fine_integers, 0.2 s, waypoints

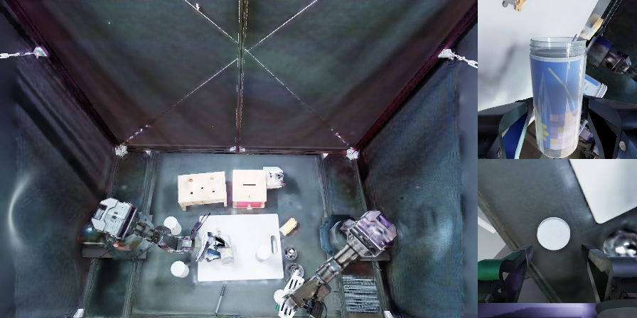R -231 -189 53, 0 1 -100, 90 -44 -1, 62. L -66 45 76, -3 -93 -37, 46 -34 82, 48. Camera -229 18 1237, 45 -2 -89, 1 -100 2
-23095,-18890,5261,-26604,-16527,-73,6247,-6647,4540,7601,19126,4481,-3418,4771

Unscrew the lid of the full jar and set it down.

-23108,-18900,5261,-26605,-16525,-70,6280,-4587,-274,7923,19901,3580,-3296,492
